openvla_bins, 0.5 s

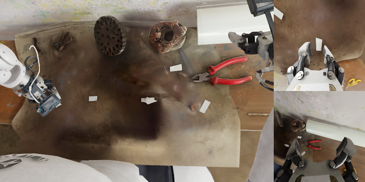R 275 -150 615, -7 -60 79, 95 -28 -13, 126. L -290 28 933, 40 43 81, -74 67 1, 38. Camera 850, -22 -23 -95

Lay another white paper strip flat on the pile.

128 128 128 128 128 128 255 127 132 133 128 128 130 78
